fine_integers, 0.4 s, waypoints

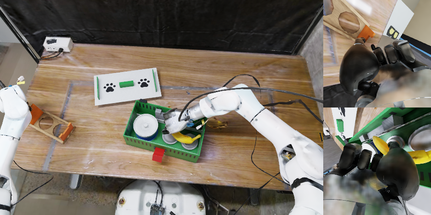R 506 -36 93, 36 11 -93, 23 -97 -2, 26, tips -27 -144 238, -27 -180 240, -7 -144 142, 13 -146 137, 32 -150 128. L 555 622 102, -17 -5 -98, 41 91 -11, 27, tips -33 150 231, -33 186 232, -12 153 144, 5 159 133, 24 162 123. Camera 111 -8 1038, 46 2 -89, 5 -100 0
50557,-3577,9260,-29992,-3474,-5779,2619,-2715,-14359,23830,-2650,-18017,24003,-745,-14420,14213,1268,-14579,13723,3209,-14962,12794,55483,62185,10159,-6330,-29165,1207,2750,-3303,14985,23130,-3345,18569,23205,-1232,15266,14427,533,15861,13308,2401,16229,12281

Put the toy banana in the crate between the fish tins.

50525,-3478,7840,-29988,-3482,-5769,0,-2716,-14353,23832,-2652,-18024,24005,-746,-14420,14213,1269,-14578,13724,3209,-14962,12794,55473,62194,10162,-6312,-29172,1223,2968,-3295,15012,23123,-3335,18535,23195,-1232,15266,14426,531,15863,13305,2400,16229,12281
